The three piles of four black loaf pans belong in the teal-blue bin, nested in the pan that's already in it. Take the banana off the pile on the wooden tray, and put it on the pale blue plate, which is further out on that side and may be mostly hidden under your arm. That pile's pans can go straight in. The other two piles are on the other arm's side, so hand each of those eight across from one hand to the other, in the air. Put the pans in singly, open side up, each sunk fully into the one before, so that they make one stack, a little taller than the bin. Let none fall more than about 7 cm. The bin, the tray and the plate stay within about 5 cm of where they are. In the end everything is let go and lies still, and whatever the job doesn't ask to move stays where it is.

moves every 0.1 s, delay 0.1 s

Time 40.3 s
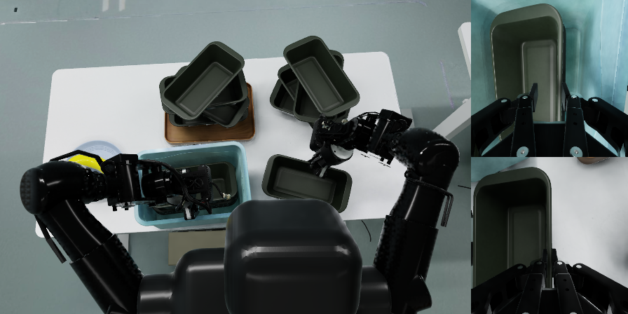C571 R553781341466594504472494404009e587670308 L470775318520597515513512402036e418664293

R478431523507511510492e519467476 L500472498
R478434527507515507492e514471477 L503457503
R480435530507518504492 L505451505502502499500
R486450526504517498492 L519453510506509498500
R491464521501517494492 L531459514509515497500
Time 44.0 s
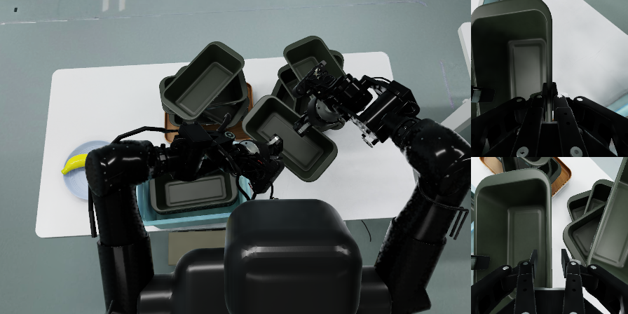C571 R542742357479594525432505426037e582648298 L527750338551582526444555438008e446661302

R500473494
R507473505504503505500
R516480517507506510500
R533493532510511516500 L484498494495493502492
R541501542513514520500 L468495487491486503492
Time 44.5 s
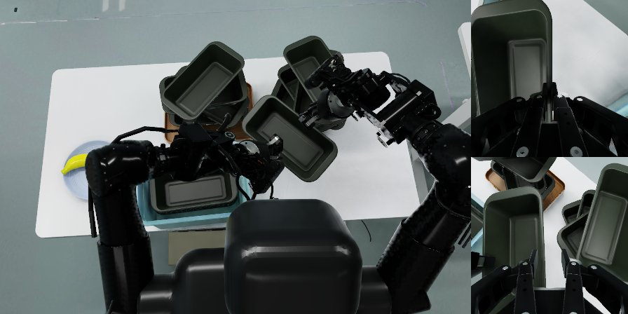C571 R545733361471590533428502430037e589647294 L526751337550583525444553436008e445661301

R549510546513516522500 L450489481488478503492
R550513547513516522500 L439486477485474504492
R551517546513515522500 L435485476484472505492
R549517546513515522500 L434485477484471505492
R542518537509513518500 L435486476485472504492
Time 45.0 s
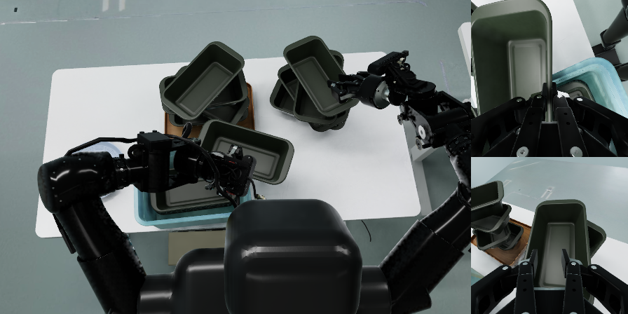C571 R566735386451560563416485448037e606663295 L498748325533593519474528407008e429654292

R533516529507510514500 L436486477485472504492
R516511515504505507500 L447487481487476503492
R505509503 L458489485490481502492
R498502499e504504498 L478493492495490501492
Re504503497 L494496499499496499492
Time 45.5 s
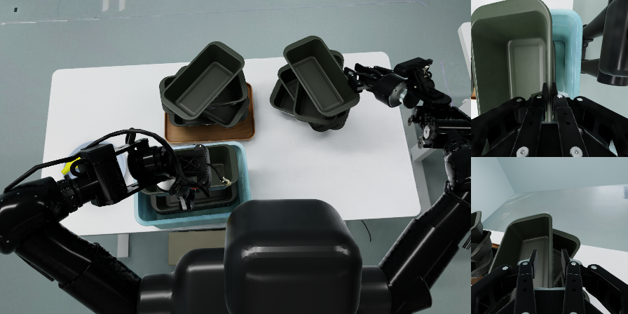C571 R576740396450546573413475457037e608676298 L471744314520598507512504401008e414651278

R502502500 L500498501
hold
hold
hold
hold
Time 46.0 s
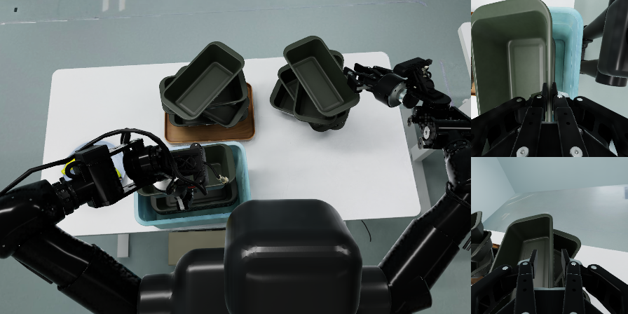C571 R577740396450546573413475457037e609677298 L470743314521598507514504401008e412651277

hold
hold
hold
R496514505 L501514501501501500492
R491529510 L501528501503501500492
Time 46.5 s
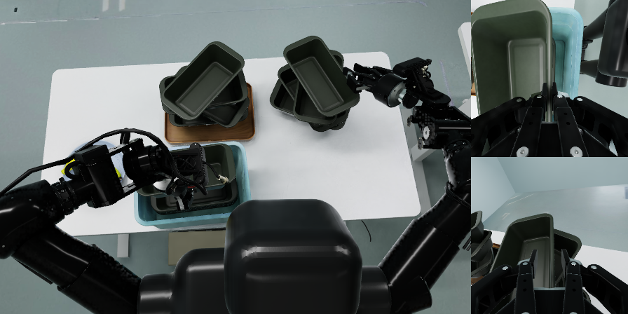C571 R577741396450546574413475457037e609678298 L470744315521597508514505401008e412652278

R487532509499499500489 L500547497
R488526506499499500489 L500558496
R492512504500500500466 L499555494
R494504501500499500472 L499548494
R497499501500500500485e503504498 L500534496
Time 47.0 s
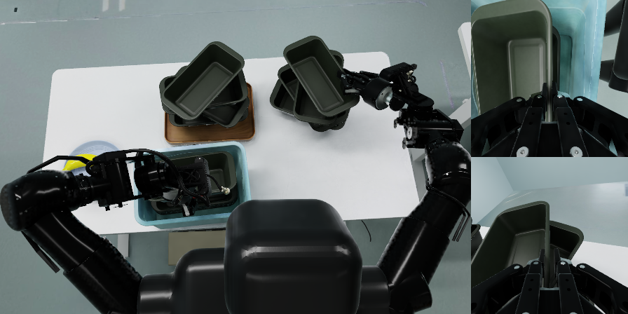C571 R573751400451547573413476457012e604686303 L470765316522597510514507401008e414660288

R498499500500500501492e504505497 L499524496
R500488499500500501492 L500512499500501501524
R500476499500499500492 L500505499500501501524
R485473492503494498492 L500501499500500500519
R472479484505490497493
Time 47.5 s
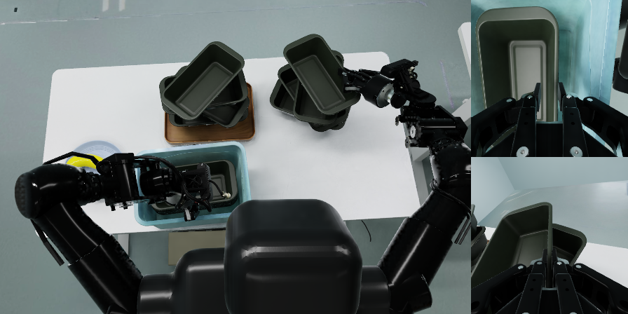C571 R572747398449548572414476455008e606683302 L470773315521597510514507401028e416665292

R457487474506484495493 L500484499
R451490470507481494493 L500468499
R446493467507480494493e503493496 L505455506503502500500
R446495467507480494493e501495498 L508451510504504499500
R446494467507480495493 L525455520510511498507
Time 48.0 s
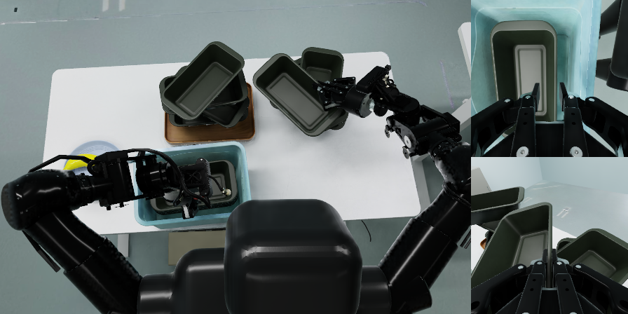C571 R550744384435547559429490430008e607676300 L471761315521597509512507401030e416659288

R446495467507479494493 L538461531515516498507
R453496473506482495493 L549472535518521498505
R462496479506486496493 L553479538519523497500
R479496489504493498493 L555485537519524497500
R490496496502497500493 L556487536519523498500
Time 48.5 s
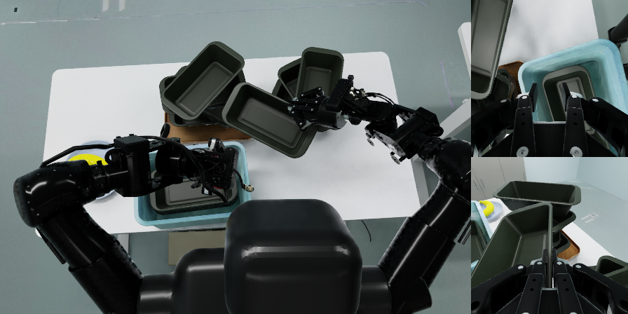C571 R530743370424549543452502412008e603673301 L493744332532590528481535408037e425653289

R497496502 L547491529515519498500
R497497501 L538494523512516498500e520508514
R497497500 L520498512506508500500
R497497500 L506502502
R498497501 L500502499
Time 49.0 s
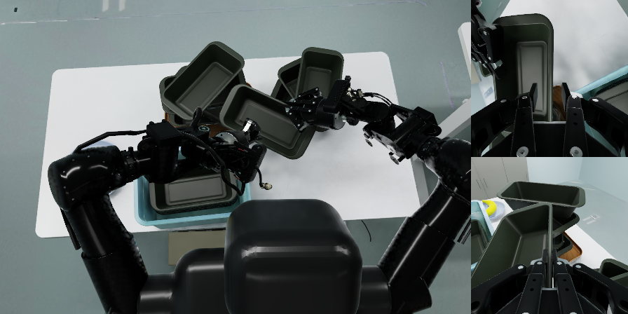C571 R529743370424549543453503412008e603673301 L512739343543582537461554425037e435654295

hold
hold
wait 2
L503511504502501498500
L505520509505501497500
L506527510503501498500
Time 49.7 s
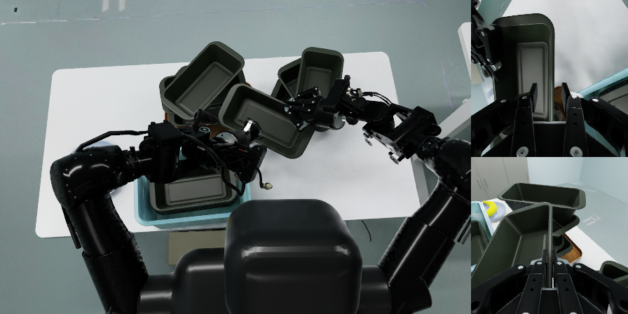C571 R529742370423548543453504412008e603673301 L512741345545580539461557427037e436656296

L509527510501501499500
L508520510500500499488
L507515506500500499488
L504508504500500500466
L501504501500501500472
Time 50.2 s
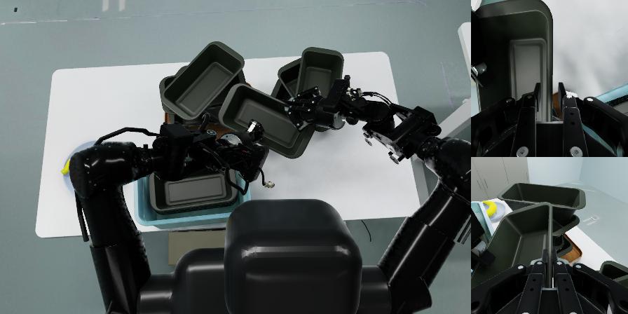C571 R529742370424548543453504412008e603673301 L515751350546579540462559429021e439663301

L500500500500501500485
L500500500500500500492
L500500500500500500492
L500500500500500500492
R500500500500500500531
R500500500500500500531
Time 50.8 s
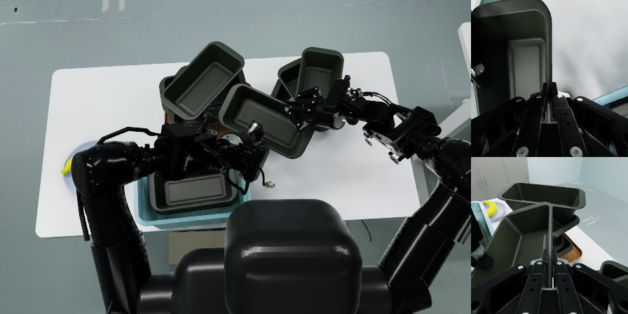C571 R529742370424548543453504412011e603673301 L516751350546579540462559429009e440664302

R500500500500500500524
R500500499500500500506
R506485496
R512471493499501500500
R523466500497509501500
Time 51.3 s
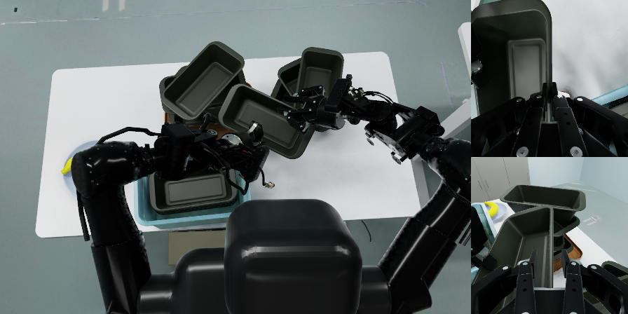C571 R531737368424549542453503412037e606670298 L516751350546579540461559429009e439663301

R529469507496516502500
R537480515493525503500 L493492488498497501492
R540489521491531504500 L485485475495494501492
R541503521490532504500 L477475461493492501492
R540511521490532504500 L470470454491490502492
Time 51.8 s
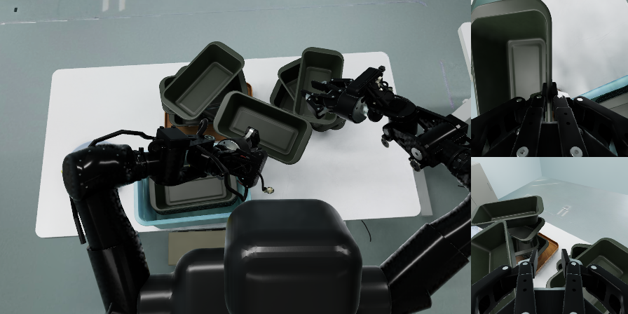C571 R546728375443552564422491438037e612665290 L511749342543582538465554423009e436660298

R541523520489532503500 L465469451490488503492
R539531520488532503500 L462470454490486503492
R538542520488532503500e490518520 L455478458489483502492
R536549520489531503500e486524524 L450484462488481502492
R530549514490525503500 L450495476485480501492
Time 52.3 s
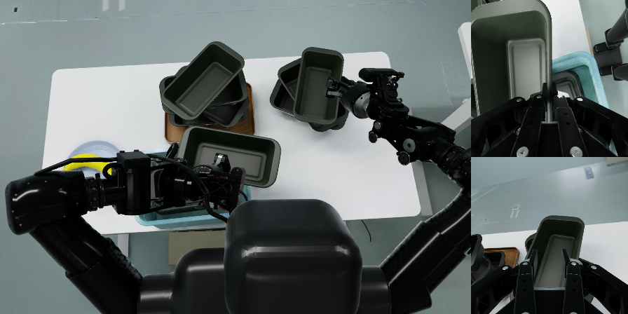C571 R567741388482562576403478495037e610668294 L491738317529592528485533407009e421650284

R522542511493519502500 L454504489484481500492
R510523506496510501500 L461511502484483500492
R501511500498502500500 L467515507484485499492e495504498
R498502499 L482510507491491499492e501500500
R499502499 L494502504498498500492
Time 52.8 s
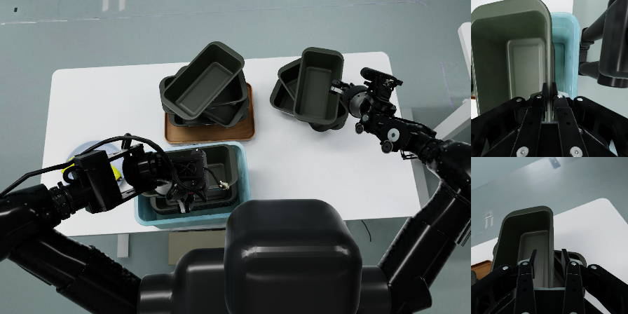C571 R575754392497568573405475519037e605675301 L470743314523597509513506401009e411652276

hold
hold
hold
hold
R498515505 L501513501501500500492
R497530510 L501527502502501500492
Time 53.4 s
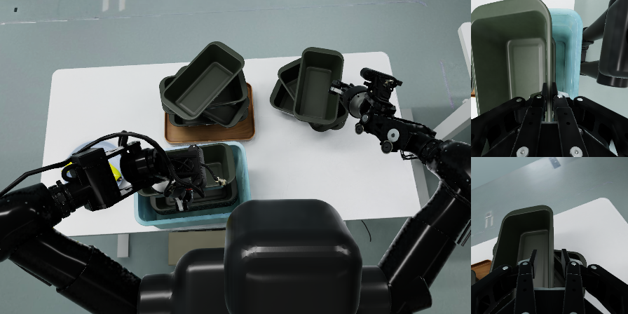C571 R575756393497568573405475519037e604677302 L470744316523597510514507401009e411653278

R498533509499500499489 L500546497
R498527507499500499489 L500557496
R499514504500500500466 L499554493
R499506501500500500472 L499546493
R500500500500500500485 L499532496
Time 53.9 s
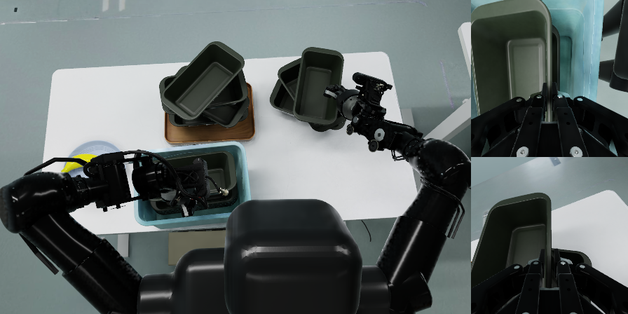C571 R574766396497568573405476519012e600683305 L470765316523597511513508401009e413661287

R500500500500500500493 L499523496
R500488499500500500493 L500511498500500500538
R499476499500499500493 L500505498500500500538
R491468490502491498493 L500501499500500500530
R482469480503483495493 L500501498499500500510
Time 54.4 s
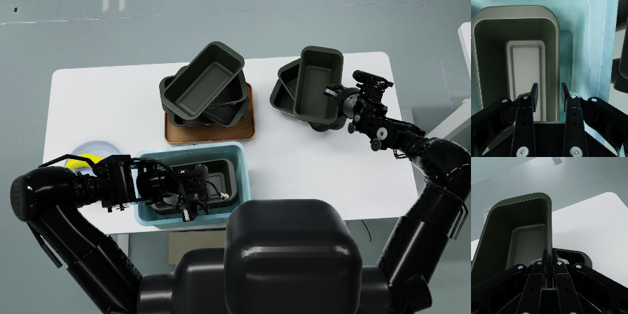C571 R572761394495569573404477516008e602680304 L470772315523597511513508401039e414665291

R472474468502475493493 L500486499
R466475463503470492493 L500472499
R464477459503468492493 L503460503502501499500
R464479459503468492493 L506456504503503499500
R465480460503469492493 L520459511507509498493
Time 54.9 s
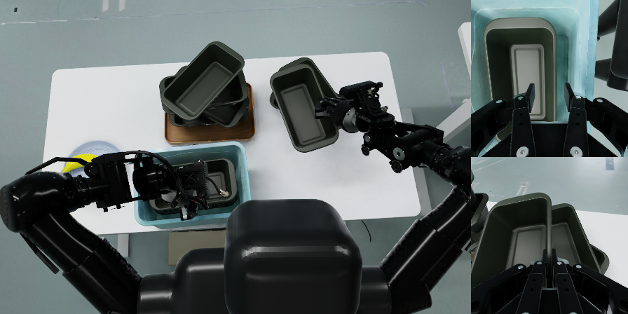C571 R554749373466569564409492460008e609668295 L471759314523597510510507401044e415659287

R464480460503469492493 L533463516510515497493
R471482468503475494493 L546472518513522497495
R477485475503480495493 L553478520515525497500
R489492488502490497493 L557485519515527496500
R496496497 L557488520515528496500
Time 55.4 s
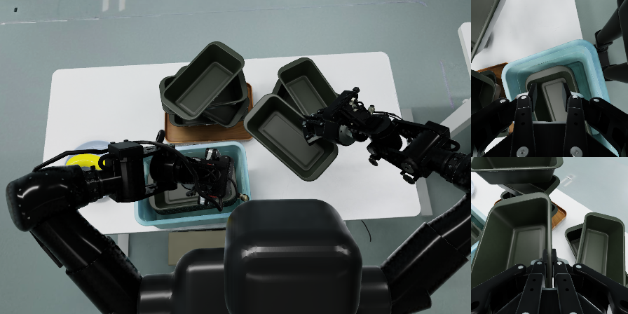C571 R541743358450571550432503427008e610662291 L495744325536591522475532409039e423653288

L556491519515527497500
Re503504499 L556492518515526497500
Re503504499 L547494514511521497500
L537496511508517498500
L519499506504509499500
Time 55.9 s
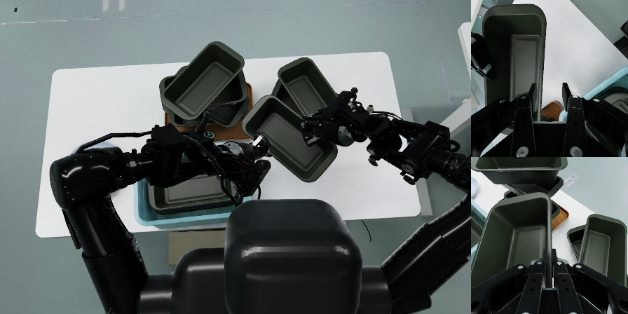C571 R541743358450571550432504427008e610662290 L519739333550583525446552434038e436654295

L505501501
hold
hold
hold
hold
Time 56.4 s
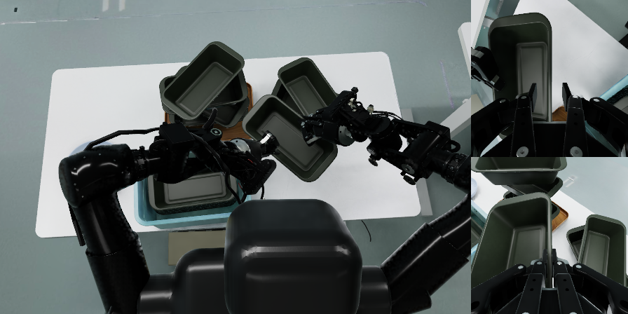C571 R541742358450571550432504427008e611662290 L522739334552582524443554438038e439655297

L507514505500500501500
L514527510501499501500
L515529508500499501487
L511524505499500500487
L506513503500500500466
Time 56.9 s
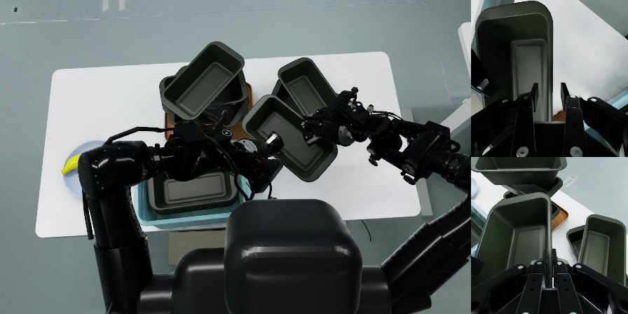C571 R541742358450571550432504427008e611662290 L527748338551582525443554438028e445660301

L502506500500500500472
L501501500500500500485
L501500500500500500492
L500500500500500500492
L500500500500500500492
R500500500500500500531
R500500500500500500531
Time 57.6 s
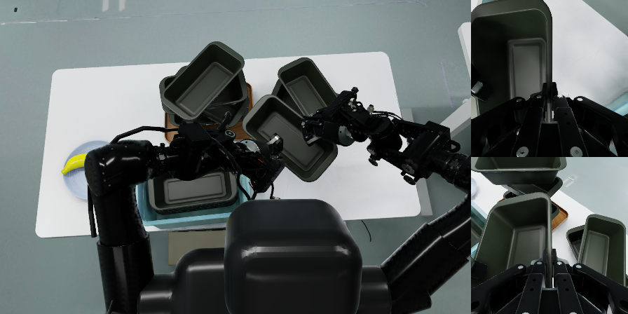C571 R542742358450571550432504427014e611662290 L527750338551582525443554438009e446662302

R500500500500500500524
R501500500500500500506
R504486496
R507471493
R514468502501502502500 L484499493497493501492
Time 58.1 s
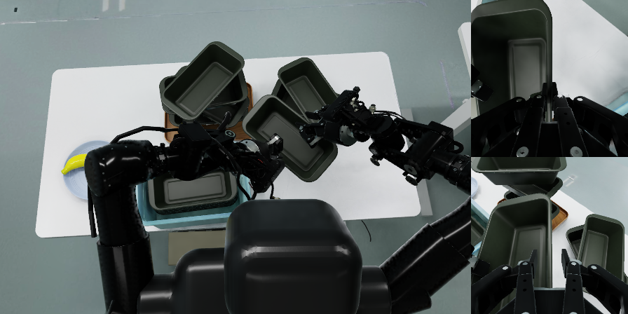C571 R543738356450571550432504427037e612662288 L527750338551582525443554438009e443661301

R519472511501504503500 L468497486493486501492
R531490527501508504500 L450492480491479501492
R538505539502510505500 L439489478489474502492
R543527541501511504500 L434489475488472502492
R540539540501511504500 L435488477489472502492
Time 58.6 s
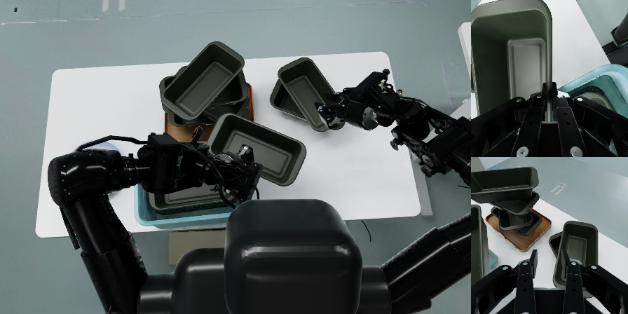C571 R556732369451566557424501435037e615663285 L505749327539589525466539414009e431657295

R536549536500510503500 L435489476489472502492
R533554533499509503500 L435489476489472502492
R529559528499507503500 L445490480491476501492
R527561526500507503500 L457491485493481500492
R520554520500505502500 L478494493497489500492
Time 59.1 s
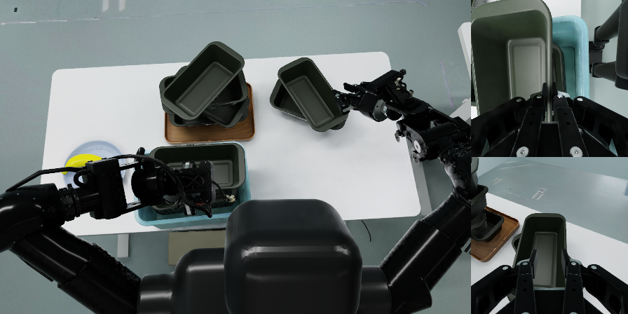C571 R573755388457561567415497448037e610677297 L473746315523595520507519402009e411654278

R514546515499504502500 L494497499499496499492
R506525508 L500498501
R500511501 L500499502e503495498
R497501500 Le503495499
L500498502
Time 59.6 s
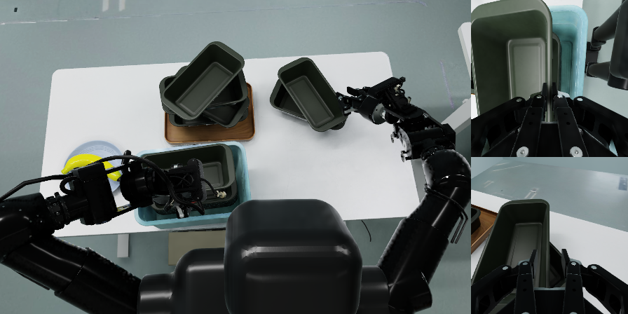C571 R579769393459560569412495453037e605691302 L469745313523595519514516402009e407654274

hold
hold
hold
hold
hold
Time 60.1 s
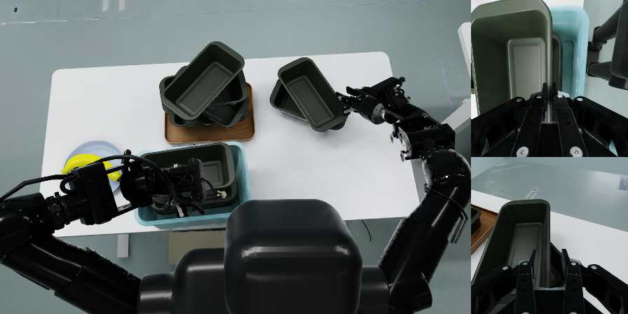C571 R578769393459560569412494453037e605692302 L469745314522595520514517402009e408654274

R497510502 L500518501501500501492
R495520505 L499536503502501501492
R493527505 L498553496
R492526505 L499559495
R493520504500500500489 L499547493
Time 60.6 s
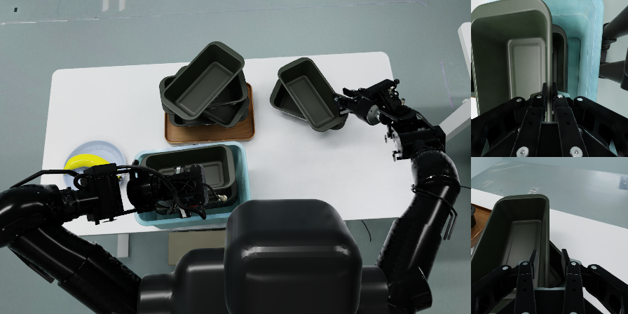C571 R577776396459560569412495453037e601698304 L469759316522595524513521403009e410658281

R495515502500500500489 L499532493
R498508501500500500466 L500516496500500501530
R499503500500500500472 L500506497500500501530
R500501500500500500485 L500501497499500500523
R501502499499500499489 L500501498499500500506
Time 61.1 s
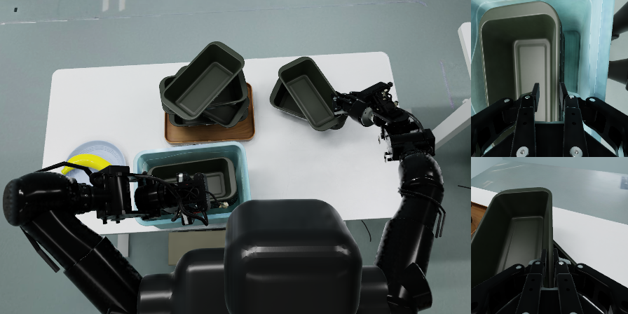C571 R575780397459559569412494453012e597703305 L469770315521595522513520403034e412664288

R501486499499500499489 L500486499
R501470499500500499489 L500472499
R498458493501497499490 L505462503502502498500
R495454487501494499492 L508460505502503498500
R483454473502488499492 L525464511505510494500
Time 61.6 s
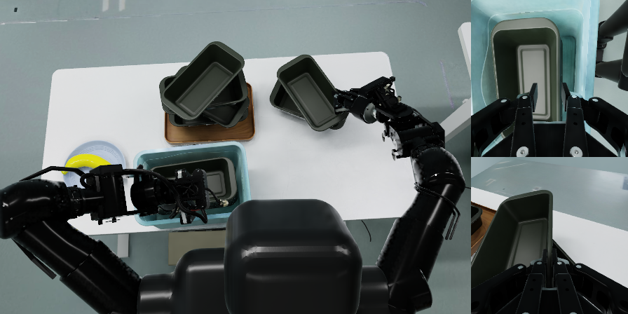C571 R573770394457561567414495450009e603692303 L470759314523595521512519402037e411659284

R476456461504484498492e527460476 L541468516508515490500
R470460453504481498492e525466473 L550476518508519488500
R469462453504481499492 L555482518508522488500
R468465451504480498492 L557488517508523488500
R466467450503480498492 L558491515508523487500e518516527
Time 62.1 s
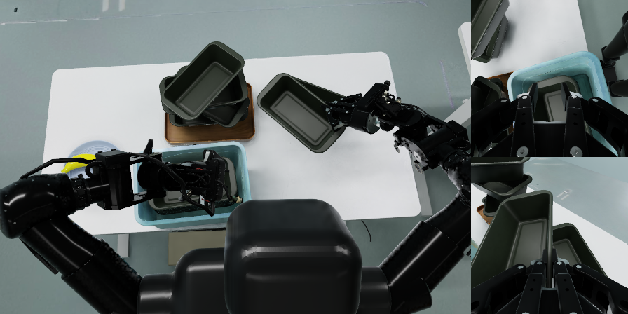C571 R558752371440560553434501425009e613675293 L494745323548585523486533407037e415657285

R472472459503483499492 L557493515508523487500e520521528
R478477467503486499492 L557494515507522487500
R490488483502493499492 L547497512506518490500
R497494495 L537499509504515492500
R501499501 L519501503502508496500
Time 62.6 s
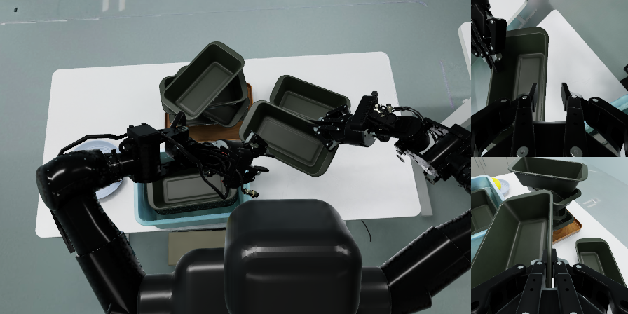C571 R548743355431560540454505412009e617668286 L521739331572568512463552423037e425665297

L506502500
L501502498
hold
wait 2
L507515505498501499500
L514528511497502498500
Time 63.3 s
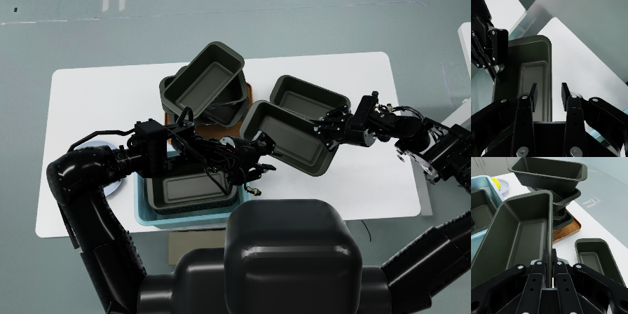C571 R548743355431560540454505412008e617668286 L525740332574566510461554425037e429668300

L514530510498501499489
L512525505499501500489
L507513502499501500466
L503505500499500500472
L500501500500500500485
